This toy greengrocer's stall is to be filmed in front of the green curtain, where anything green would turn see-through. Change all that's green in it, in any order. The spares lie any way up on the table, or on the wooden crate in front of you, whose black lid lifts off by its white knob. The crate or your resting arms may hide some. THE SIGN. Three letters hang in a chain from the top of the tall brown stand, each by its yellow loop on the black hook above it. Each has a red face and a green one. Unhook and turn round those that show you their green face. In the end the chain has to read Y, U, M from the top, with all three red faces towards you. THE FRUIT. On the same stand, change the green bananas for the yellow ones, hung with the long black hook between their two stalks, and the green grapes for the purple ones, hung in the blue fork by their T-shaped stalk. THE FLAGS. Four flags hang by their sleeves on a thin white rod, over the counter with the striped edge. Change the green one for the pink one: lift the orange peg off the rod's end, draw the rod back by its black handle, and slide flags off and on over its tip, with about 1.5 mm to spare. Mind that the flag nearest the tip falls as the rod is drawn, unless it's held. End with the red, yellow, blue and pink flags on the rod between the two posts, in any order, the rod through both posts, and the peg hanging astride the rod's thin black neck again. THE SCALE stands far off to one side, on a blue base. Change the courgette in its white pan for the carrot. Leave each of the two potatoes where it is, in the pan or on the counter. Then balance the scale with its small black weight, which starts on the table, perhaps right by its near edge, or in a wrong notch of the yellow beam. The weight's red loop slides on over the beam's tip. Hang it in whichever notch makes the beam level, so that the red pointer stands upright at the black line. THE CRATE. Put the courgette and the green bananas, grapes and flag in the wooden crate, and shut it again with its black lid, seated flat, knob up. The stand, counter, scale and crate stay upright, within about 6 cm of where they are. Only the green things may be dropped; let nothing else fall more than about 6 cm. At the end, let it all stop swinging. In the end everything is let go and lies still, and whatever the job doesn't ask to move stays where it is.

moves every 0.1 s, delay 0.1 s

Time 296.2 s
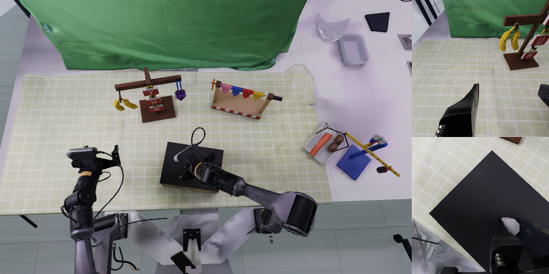C572 R502729296479593531584501555024 L420712305500564577600499501096

R501500500500500500529
R500484499500500501519
R499466499
R506458503501501503500
R514455507501501504500
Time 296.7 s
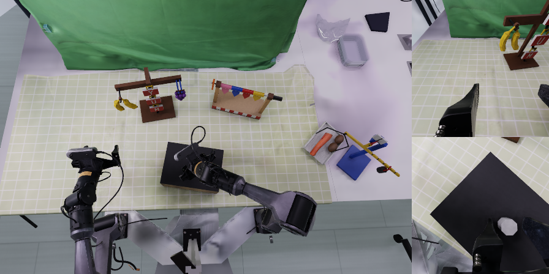C572 R502727296480593530584501554051 L420712305500564577600499501096

R528465514502503506509
R537473518502504508509
R551479523504507510513
R560481525507508512510
R566481524512510513515
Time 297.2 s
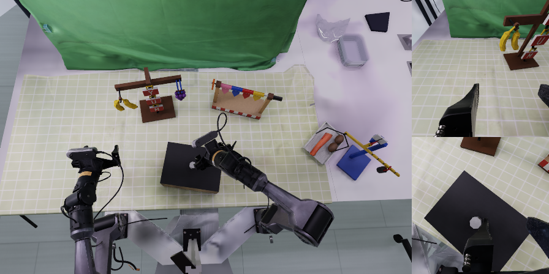C572 R518717305475591534589507546066 L420712305500564577600499501096

R569480522515512512510
R570480517519514509514
R572481513521516507511
R573482506523518503515
R574482502524519500510
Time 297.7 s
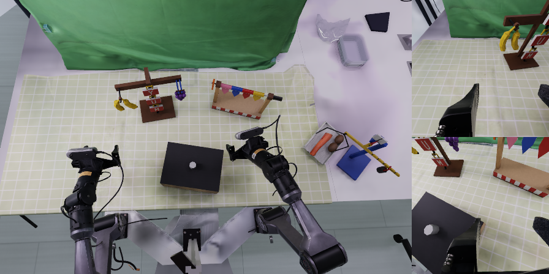C572 R549713313474579556596513526091 L420712305500564577600499501096

R568485496523519496505
R562487493521519494500
R547491492515516494500
R536493493511512494500
R519493496507507496500
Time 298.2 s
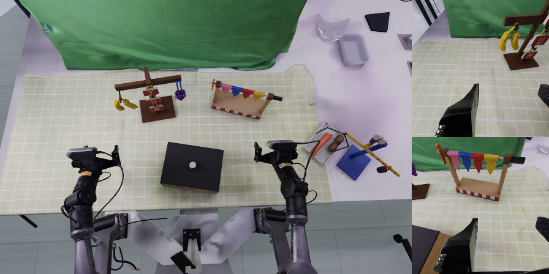C572 R575712312496563578600506501097 L420712305500564577600499501096

R508492499505502497500
R501490500504500499500
R499491500504499499500
R499491500504499499500
R498492500503499499500
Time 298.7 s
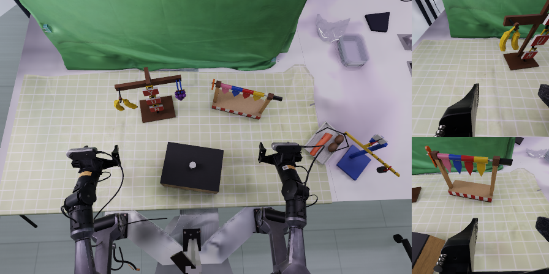C572 R579712311500560580600504497097 L420712305500564577600499501096

R499494500
R499495500
R500496500
R500497501
R500498501
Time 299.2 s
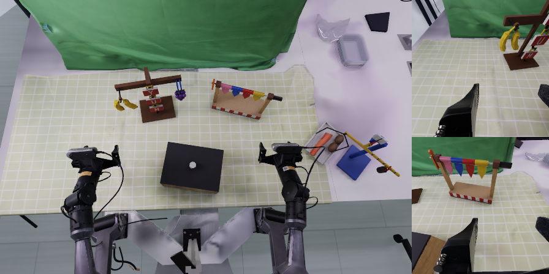C572 R579711311500559581600503497097 L420712305500564577600499501096

hold
hold
hold
hold
hold
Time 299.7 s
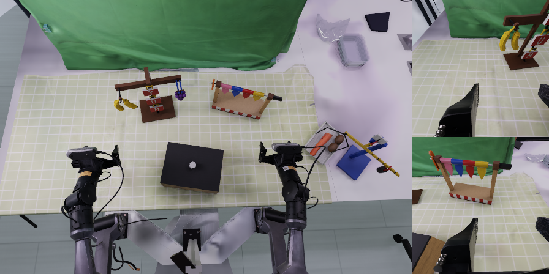C572 R579710311500558581600503497097 L420712305500564577600499501096

hold
hold
hold
hold
hold
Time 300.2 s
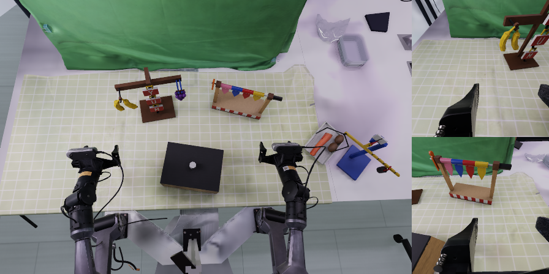C572 R579710311500558581600503497097 L420712305500564577600499501096

hold
hold
hold
hold
hold
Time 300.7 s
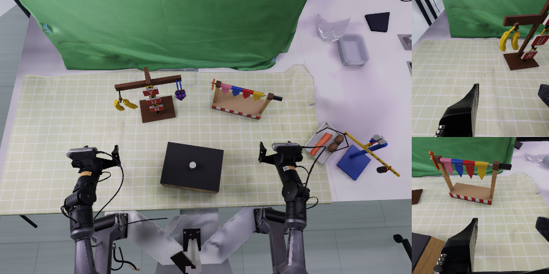C572 R579710311500558581600503497097 L420712305500564577600499501096

done
